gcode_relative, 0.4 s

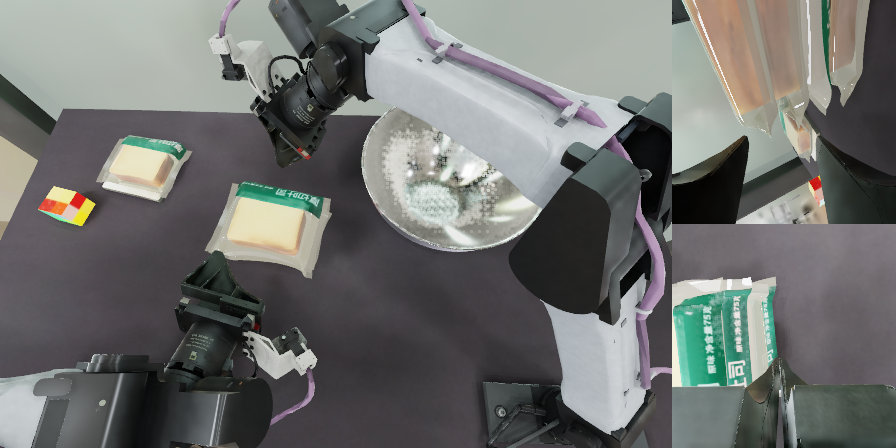R 343 111 132, -3 69 -72, 94 -22 -25, 0. L 163 178 115, 88 -15 -45, -42 19 -89, 51. Camera 54 1 555, 39 4 -92, 4 -100 -3

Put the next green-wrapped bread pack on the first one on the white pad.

T2 G91 G1 X-9.1 Y-19.9 Z-6.7 A0.5 B-2.9 C0.4 S50.9
